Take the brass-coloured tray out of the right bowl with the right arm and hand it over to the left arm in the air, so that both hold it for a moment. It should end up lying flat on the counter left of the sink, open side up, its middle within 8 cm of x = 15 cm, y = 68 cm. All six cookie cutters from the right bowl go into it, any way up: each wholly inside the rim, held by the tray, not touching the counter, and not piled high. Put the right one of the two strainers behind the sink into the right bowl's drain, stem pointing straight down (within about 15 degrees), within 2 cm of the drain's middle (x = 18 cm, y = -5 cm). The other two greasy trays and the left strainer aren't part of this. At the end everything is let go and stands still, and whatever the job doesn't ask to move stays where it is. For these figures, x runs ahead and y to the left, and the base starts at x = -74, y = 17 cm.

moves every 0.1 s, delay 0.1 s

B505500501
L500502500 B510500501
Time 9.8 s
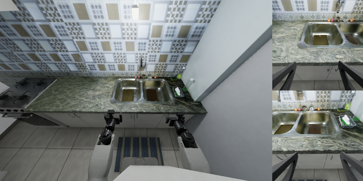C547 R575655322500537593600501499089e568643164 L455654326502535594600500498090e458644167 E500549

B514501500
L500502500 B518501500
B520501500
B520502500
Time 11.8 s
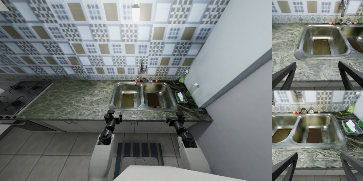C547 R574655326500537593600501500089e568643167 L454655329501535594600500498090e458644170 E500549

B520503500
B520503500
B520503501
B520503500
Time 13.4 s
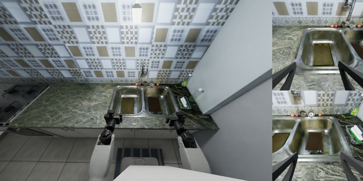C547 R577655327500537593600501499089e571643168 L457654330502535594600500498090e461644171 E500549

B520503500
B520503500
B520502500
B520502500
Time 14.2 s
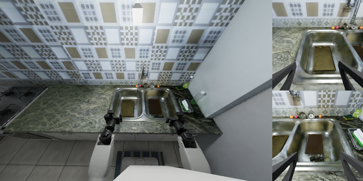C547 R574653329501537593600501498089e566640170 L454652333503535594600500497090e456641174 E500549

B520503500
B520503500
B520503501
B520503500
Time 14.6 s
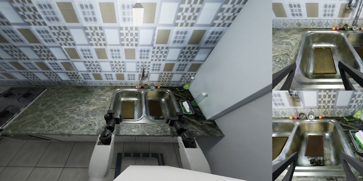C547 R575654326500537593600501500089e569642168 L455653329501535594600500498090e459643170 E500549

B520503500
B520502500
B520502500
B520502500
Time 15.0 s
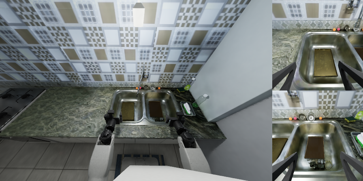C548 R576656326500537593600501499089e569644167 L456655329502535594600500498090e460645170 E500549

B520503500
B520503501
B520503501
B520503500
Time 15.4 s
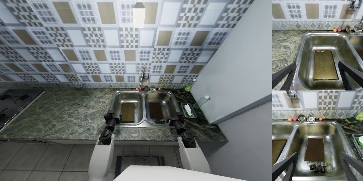C547 R576655326500537593600501499089e570643167 L456654329502535594600500498090e460644170 E500549

B520503500
B520503500
B520503500
B520503500
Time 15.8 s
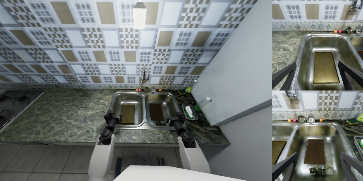C548 R578656325500537593600501500089e572644166 L458655327501535594600500499090e462645168 E500549

B520502500
B520502500
B520502500
B520503500
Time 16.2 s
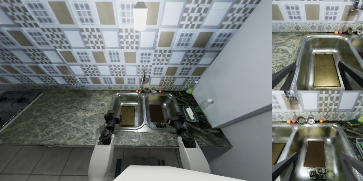C547 R575659323500537593600501500089e569647165 L455658326502535594600500498090e459648167 E500549

B520503500
B520503500
B520503500
B520503500
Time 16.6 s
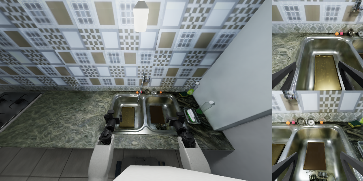C547 R576655323499537593600501501089e572643164 L456654324500535594600500500090e462643165 E500549

B520503500
B520503500
B520503501
B520502501
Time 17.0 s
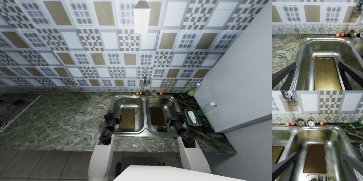C548 R574659323501537593600501498089e565647164 L454659327503535594600500497090e456648168 E500549

B520502500
B515502500
B510502500
B506502500
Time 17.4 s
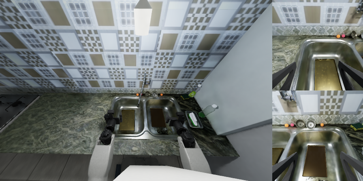C548 R576654325501537593600501499089e569642166 L456653329502535594600500498090e459643169 E500549

hold
hold
hold
hold
R499507499496494496475
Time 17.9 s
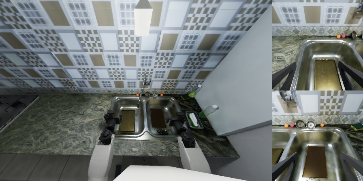C547 R579652322501537593600501498089e572639164 L459651327503535594600500497090e461640168 E500549

R498514499493488492475
R501517498491485489486
R502517499491485489500
R501517500491485490500
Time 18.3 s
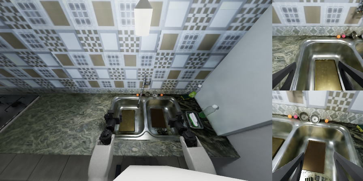C547 R578656321491546588599492514062e584639165 L459651327503535594600500497090e461640168 E500549

R500517500492484490500
R500517500492484489500
R502517499491485489500
R502516500491485489500
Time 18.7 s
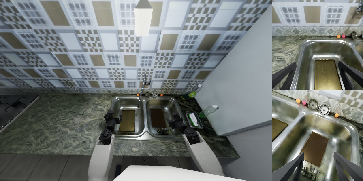C547 R577663320479558579592483536063e603637170 L459651327503535594600500497090e461640168 E500549

R502515500492485489500
R502516501492485489500
R503516501492485489500
R503515501492485489500
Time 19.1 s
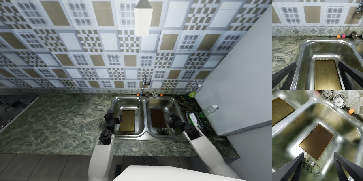C547 R576671319472571565579478557063e620632179 L459651327503535594600500497090e461640168 E500549

R505514502492485489500
R505515502492485489500
R505515503492486489500
R505515503493486489500
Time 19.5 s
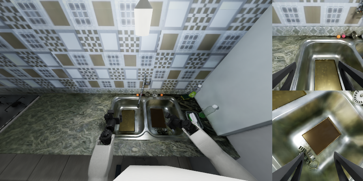C547 R575678318470582549561478576063e634626192 L459651327503535594600500497090e461640168 E500549

R505514503493486490500
R505515503493486490500
R506515504493486490500
R505516505494487490500
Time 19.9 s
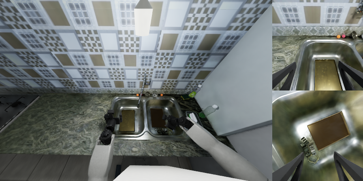C547 R575686315473591531542482589063e642621205 L459651327503535594600500497090e461640168 E500549

R504516505494487491500e502497529
R503518503494487491500e498500526
R501520502494487492500
R498523500494488493500
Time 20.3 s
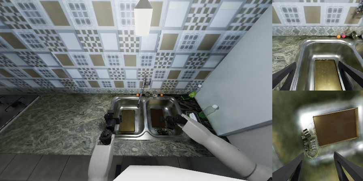C547 R576694314480597517522487597063e644619216 L459651327503535594600500497090e461640168 E500549

R499524501494488493500
R499527499494489493500
R498529498495490493500
R497528497496491494500
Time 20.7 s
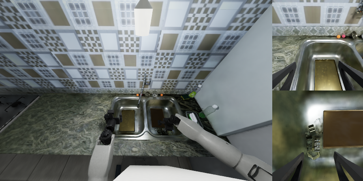C547 R576705312489599505504496600063e641620224 L459651327503535594600500497090e461640168 E500549

R497524497496492496500
R497519498496493497500
R499510501498496498500
R499508501499497498500
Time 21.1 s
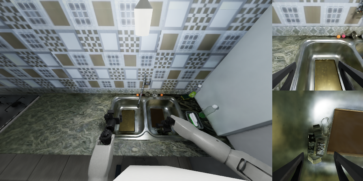C547 R576715310494600497494502600063e638623228 L459651327503535594600500497090e461640168 E500549

R499510499499497498500
R498511498498497498500
R498509498498497498500
R498507500499497499500
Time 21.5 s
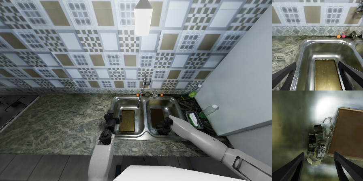C547 R575718309497600495491505599063e636624230 L459651327503535594600500497090e461640168 E500549

R499507501499497499500
R500508499
R498507499499498499500
R498504499
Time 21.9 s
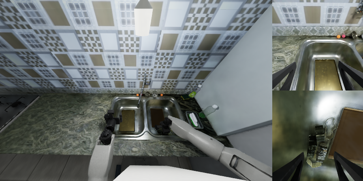C547 R575721309499600494488506599063e635625231 L459651327503535594600500497090e461640168 E500549

R498502500
hold
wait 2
R497507499498498500500
R495514497497497500500
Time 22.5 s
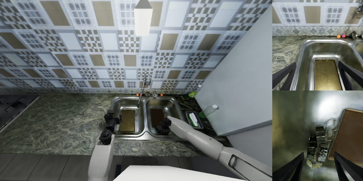C547 R575722308499600493486507599063e633625232 L459651327503535594600500497090e461640168 E500549

R493517496497498500500
R493517496497498500500
R496516497
R498515499
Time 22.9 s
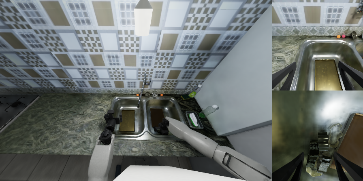C547 R573728307500599489483511598063e630628233 L459651327503535594600500497090e461640168 E500549

R499514499
R499515498
R499510497499500500469
R499504498500500500469
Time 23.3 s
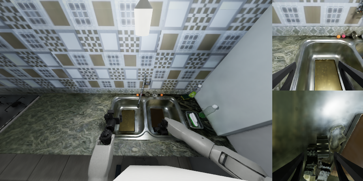C547 R573733307500599488483512598057e627629234 L459651327503535594600500497090e461640168 E500549

R499501499500500500480
R500501499500500500489
R500501500500500500489
R500500499500500500489
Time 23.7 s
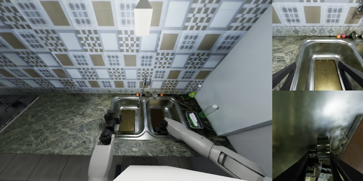C547 R573734307500599488484512598043e627629234 L459651327503535594600500497090e461640168 E500549

R500487499
R500474499
R501465500
R505465501
R505478503
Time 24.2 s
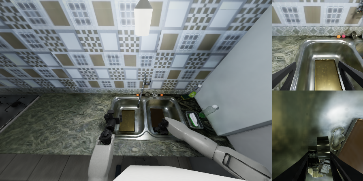C547 R572725305500599487482513598043e631627233 L459651327503535594600500497090e461640168 E500549

R504491505
R502499502
hold
hold
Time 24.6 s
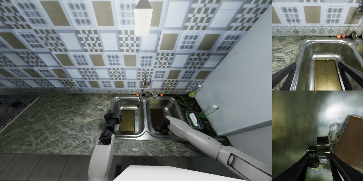C547 R573721306500599488482512598043e633625234 L459651327503535594600500497090e461640168 E500549

R501500515500502500490
R500500529
R499499541500503501490
R497495545501503501490
R497496543501503501490
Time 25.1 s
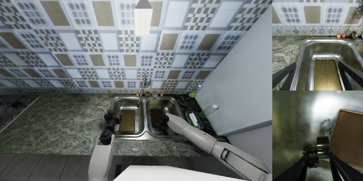C547 R574722315500599487486513598043e629626239 L459651327503535594600500497090e461640168 E500549

R497498540501503501490
R498500539500503501490
R498500539500503500490
R497500541501503500490
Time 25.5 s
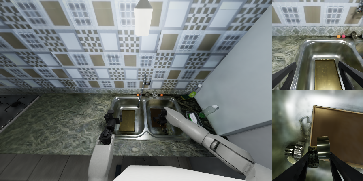C547 R574722330500599488490512599043e622627248 L459651327503535594600500497090e461640168 E500549

R496500541501503501490
R497501541501503501490
R497502540500503501490
R497503540500503501490
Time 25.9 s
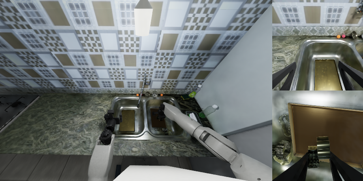C547 R575724344499599487494513599043e612627259 L459651327503535594600500497090e461640168 E500549

R495503541501503501490
R495503540501503501490
R495503538
R495507529500502501490
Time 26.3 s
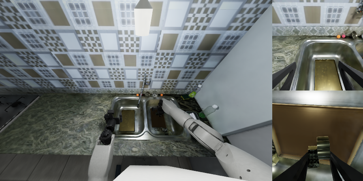C547 R576726358499599488498512599043e599624271 L459651327503535594600500497090e461640168 E500549

R494510522
R494516511
R495519504
R496512500500500500514
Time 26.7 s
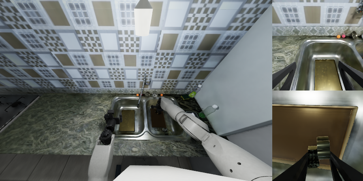C547 R576731366498599489500511599043e585620280 L459651327503535594600500497090e461640168 E500549

R496504499500500500513
R498501499500500500510
R502502498
R503502498
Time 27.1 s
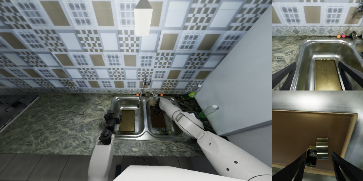C547 R573733367497599489499511599054e580619282 L459651327503535594600500497090e461640168 E500549

R501501499
R501490499
R501479499
R505474500
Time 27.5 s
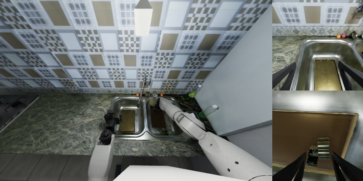C547 R572730366497599488499512599054e583620281 L459651327503535594600500497090e461640168 E500549

R507474500
R505484500
R502494500
hold
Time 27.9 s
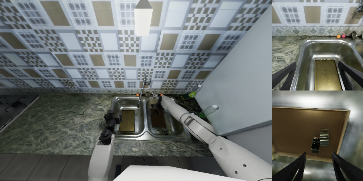C547 R575722366498599489499511599054e594621277 L459651327503535594600500497090e461640168 E500549

R497501500
R498501500
R497500500
R498499500
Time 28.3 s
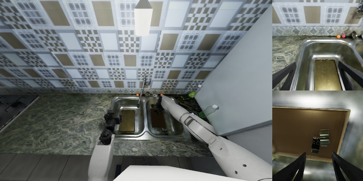C547 R575722366498599488499512599054e594621277 L459651327503535594600500497090e461640168 E500549

hold
hold
R503500487501501500480
R506499473501501500480
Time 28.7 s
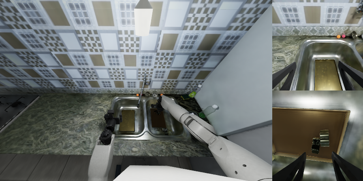C547 R574722366498599489500511599050e596622275 L459651327503535594600500497090e461640168 E500549

R511501463501501500488
R518504460501501498500
R516502462
R512499463502501499500
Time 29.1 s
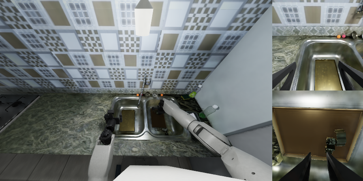C547 R576722353498600491501509600032e608626264 L459651327503535594600500497090e461640168 E500549

R510498465
R509498465502501500500
R510499464
R511499463502501499500
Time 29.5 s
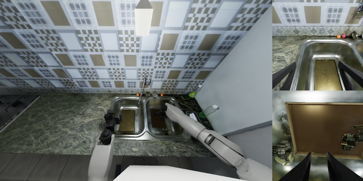C547 R578721340498600494502506600032e619627251 L459651327503535594600500497090e461640168 E500549

R511499464
R510499464502501499500
R510499464
R509498466502501499500
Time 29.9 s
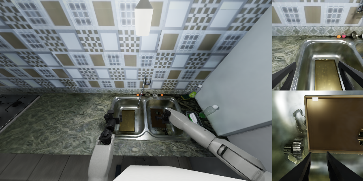C547 R581720327499600497504503600032e628627240 L459651327503535594600500497090e461640168 E500549

R507499477
R506500481
R505500483
R504500484502500500500
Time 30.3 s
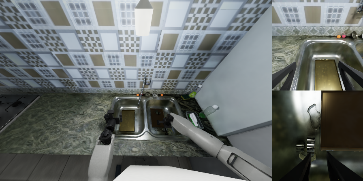C547 R583720317500600498505502600032e633625232 L459651327503535594600500497090e461640168 E500549

R505501487
R504506490
R501507496
R500507499
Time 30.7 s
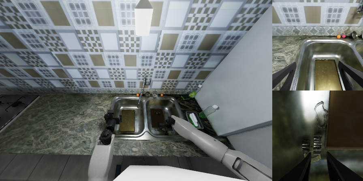C547 R584721313500600499505501600032e636625228 L459651327503535594600500497090e461640168 E500549

R499507499
R499507499
R499507498
R499507497e495505495
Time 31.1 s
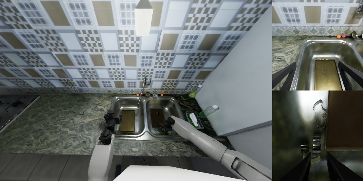C547 R584723313501600500506500600032e635625228 L459651327503535594600500497090e461640168 E500549

R499504498e496505495
R498502498
R499500499
hold
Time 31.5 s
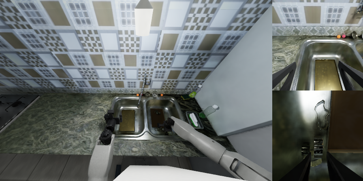C547 R584725312500600500506500600032e633627227 L459651327503535594600500497090e461640168 E500549

hold
hold
hold
R501506501
R501513500500501500500
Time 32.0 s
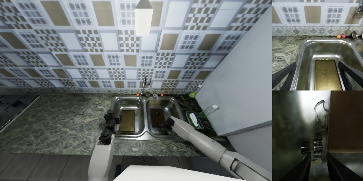C547 R584725312500600500505500600032e633627227 L459651327503535594600500497090e461640168 E500549

R500516500
R497515499
R497514499
R499514499
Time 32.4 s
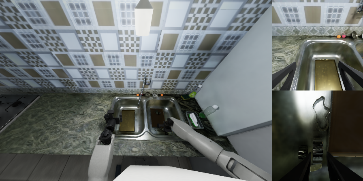C547 R584730313500600500506500600032e631628227 L459651327503535594600500497090e461640168 E500549

R499509499500500500479
R499504499500500500479
R499501499500500500488
R499501499500500500490
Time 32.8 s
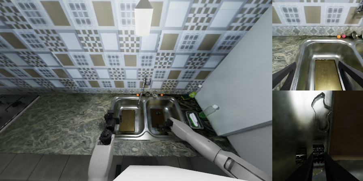C547 R585733313500600500507500600022e629629227 L459651327503535594600500497090e461640168 E500549

R499501499500500500490
R499501500500500500490
R499492500
R499483500
R500477500
R504477500
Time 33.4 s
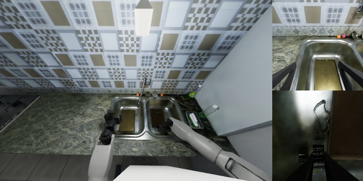C547 R583729312499600500506500600022e630629227 L459651327503535594600500497090e461640168 E500549

R505486501
R504494501
R502499500
hold
